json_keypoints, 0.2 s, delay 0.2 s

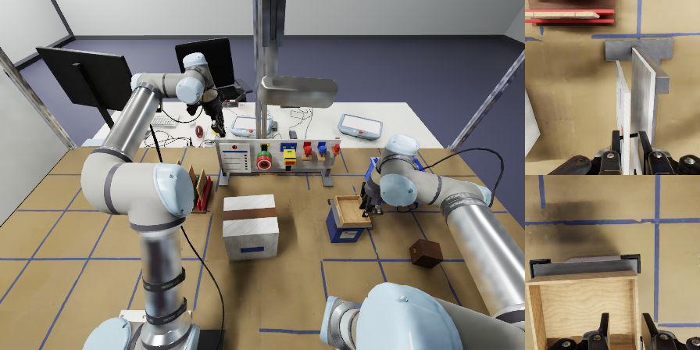R 398 -379 232, 0 0 -100, -100 2 0, 32. L 740 170 325, 1 -17 -99, 100 0 1, 17. Camera -70 -12 926, 68 1 -73, 0 -100 0
{"right": {"points": [398.3, -379.0, 351.8, 424.5, -379.4, 231.8, 372.4, -378.6, 231.8]}, "left": {"points": [738.7, 189.9, 443.2, 758.9, 169.8, 325.2, 721.5, 169.7, 324.7]}}

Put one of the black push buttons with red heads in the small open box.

{"right": {"points": [505.5, -492.3, 349.5, 554.6, -508.0, 228.6, 452.3, -474.7, 230.5]}, "left": {"points": [738.7, 189.9, 443.4, 759.0, 169.8, 325.3, 721.3, 169.7, 324.9]}}
